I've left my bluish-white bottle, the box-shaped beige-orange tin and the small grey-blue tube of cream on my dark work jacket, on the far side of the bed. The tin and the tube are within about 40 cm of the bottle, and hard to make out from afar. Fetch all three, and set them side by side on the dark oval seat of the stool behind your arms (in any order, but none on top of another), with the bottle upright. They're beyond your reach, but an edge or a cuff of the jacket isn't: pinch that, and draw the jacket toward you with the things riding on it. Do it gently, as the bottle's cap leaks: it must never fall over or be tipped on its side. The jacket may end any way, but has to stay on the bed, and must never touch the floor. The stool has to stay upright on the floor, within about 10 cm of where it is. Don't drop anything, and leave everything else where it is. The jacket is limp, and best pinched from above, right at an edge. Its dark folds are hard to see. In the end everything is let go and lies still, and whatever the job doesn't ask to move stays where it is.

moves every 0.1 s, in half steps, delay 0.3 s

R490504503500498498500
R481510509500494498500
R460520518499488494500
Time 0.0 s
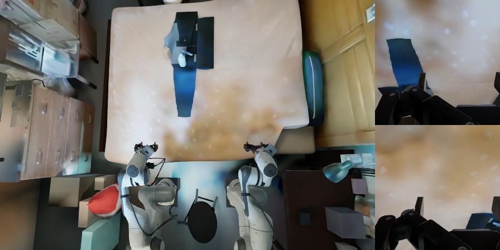C580 R585833272499588547400499501087e571789123 L406831271498586550400496502088e419791119

R447526526501482492500
R438530530500482490500
R440530529501482492500
R445526527501484492500
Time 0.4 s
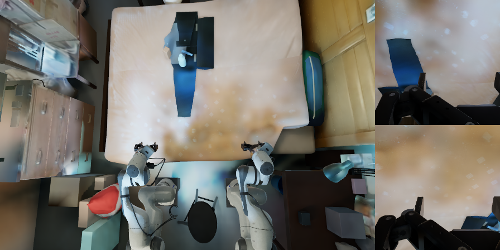C580 R579836274499589546400502494087e572787124 L406831271498586550400496502088e419791119

R445526527501484492500
R443528527501482492500
R445528527499482492500
R446528529499482492500
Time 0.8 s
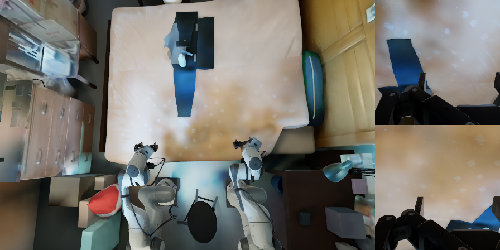C580 R568841279499589546402508482087e575783129 L406831271498586550400496502088e419791119

R444524529501482492500
R444526529501484492500
R445526527501484492500
R444526529500482490500
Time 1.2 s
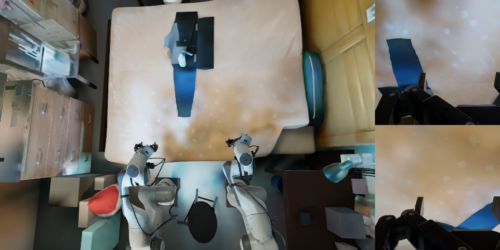C580 R555848284499589545407515468087e576776139 L406831271498586550400496502088e419791119

R443526527501484492500
R446526529499484492500
R444526529499482492500
R443526527501482492500
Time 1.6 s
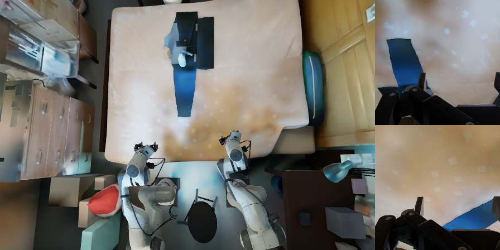C580 R544854290499589545413521456087e575770149 L406831271498586550400496502088e419791119

R444526529501484492500
R445526527500484490500
R446524529500484490500
R446528530501484492500
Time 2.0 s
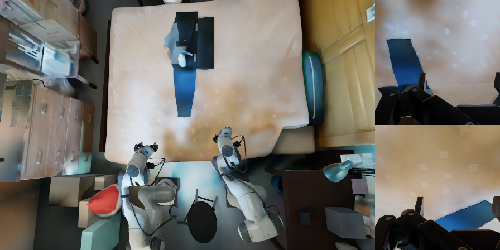C580 R532860295498590544421526445087e572765162 L406831271498586550400496502088e419791119

R444528531501482492500
R446526529499484492500
R446526529499484492500
R444526529500482490500
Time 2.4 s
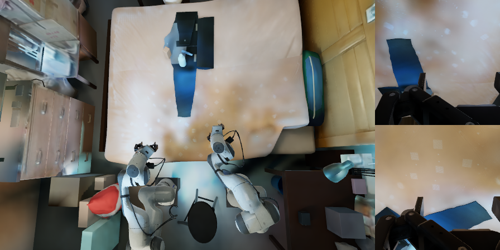C580 R522865299499590544429530436087e568763172 L406831271498586550400496502088e419791119

R444526529501484492500
R444526531501484492500
R444526531501482492500
R443528527501484492500
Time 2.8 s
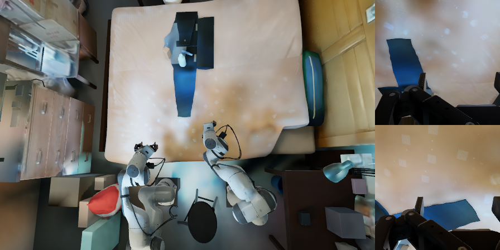C580 R509871305499590543442535426087e564763187 L406831271498586550400496502088e419791119

R446528529500484490500
R444526531500484490500
R443526527499484492500
R443526527499484492500
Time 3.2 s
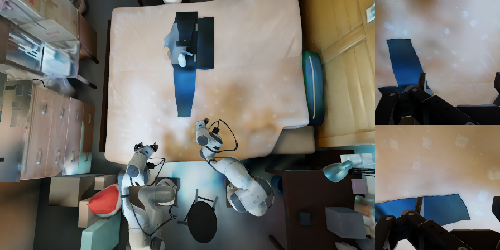C580 R497877310498590543455538419087e561765201 L406831271498586550400496502088e419791119

R444526529500482490500
R444526529500484490500
R444528529499484492500
R444526531501482492500
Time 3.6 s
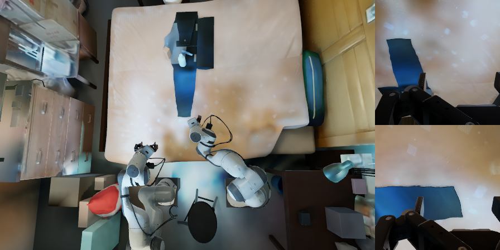C580 R486883315499590543468540414087e558769214 L406831271498586550400496502088e419791119

R446526529500484490500
R446530529500484490500
R450528530501484492500
R456526527499488494500
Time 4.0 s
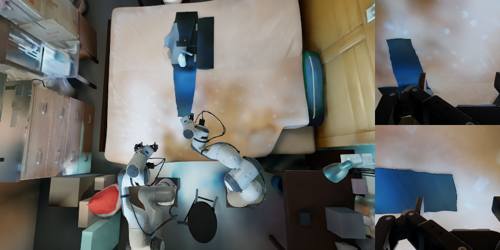C580 R474889320499591542482542411087e554776225 L406831271498586550400496502088e419791119

R472516518499492496500
R480512515501494496500
R486516514501494496500
R482520515
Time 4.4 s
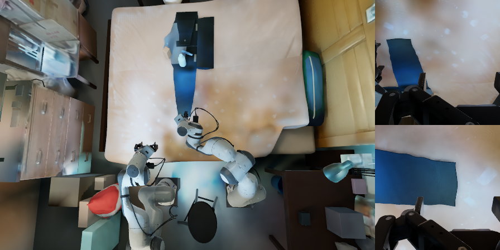C580 R465895325499591542494542409087e549784233 L406831271498586550400496502088e419791119

R484516515500496498500
R489508510
R491506505
R493510507
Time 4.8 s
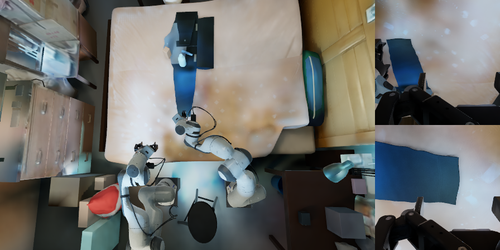C580 R461898327500591542498542409087e546788237 L406831271498586550400496502088e419791119

R496512511500498498500
R498514510
R497508509
R498502502
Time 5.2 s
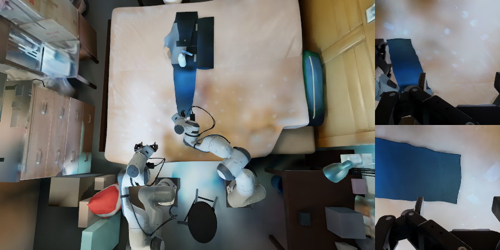C580 R460900329500591542499542409087e545789238 L406831271498586550400496502088e419791119

hold
hold
hold
hold
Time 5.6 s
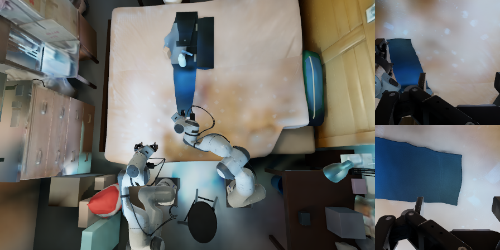C580 R459901329500591541500541409087e544791239 L406831271498586550400496502088e419791119

R499506504498500500500
R497512509496500501500
R495530517486500500500
R495542521480500501500
R490552528474500502495
R490556530472500500495
R488558530472500500494
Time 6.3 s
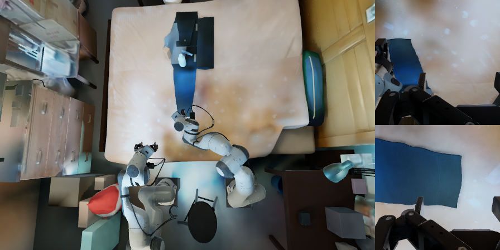C580 R459904331500592538500538408087e544793241 L406831271498586550400496502088e419791119

R488552528476500502500
R490530516484500500500
R493524509490500500500
R493522505492500499500
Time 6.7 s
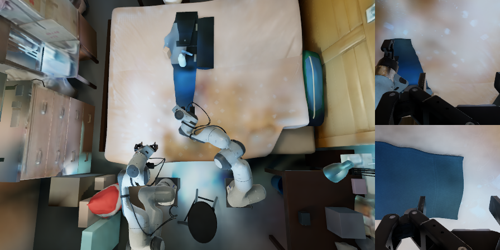C580 R458918337500598518499518402081e542809251 L406831271498586550400496502088e419791119

R497532509492500501500
R498522510494500501500
R497514505
R496510499
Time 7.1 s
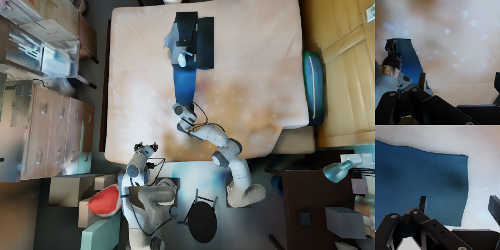C580 R457924339501599511499511401080e539818254 L406831271498586550400496502088e419791119

R498516500
R501516504
R498512502
R498510500
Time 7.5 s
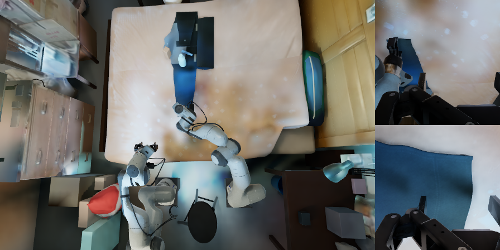C580 R457927340501600509500509400080e538823254 L406831271498586550400496502088e419791119

R498510502
R498508502
R498504502
hold
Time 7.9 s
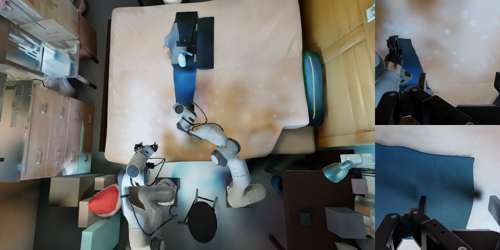C580 R457929340501600509499509400080e538824255 L406831271498586550400496502088e419791119

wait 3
R500506502
R500510502
R498514500
R498514500
R498516500
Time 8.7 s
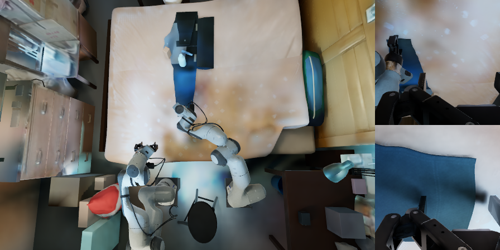C580 R457931340501600509499509400080e537825255 L406831271498586550400496502088e419791119

R500500500
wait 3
R500502502
R500506502502500502500
R501506506504500501488
R501504508506500499488
R502506512506500499482
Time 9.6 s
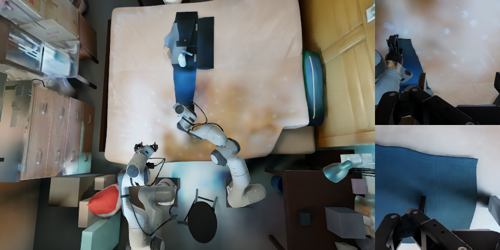C580 R457931340501600509499509400080e537826255 L406831271498586550400496502088e419791119

R502504516506500499491e498506500
R501504518506502499482
R502498512504502499490
R503498518504500499480
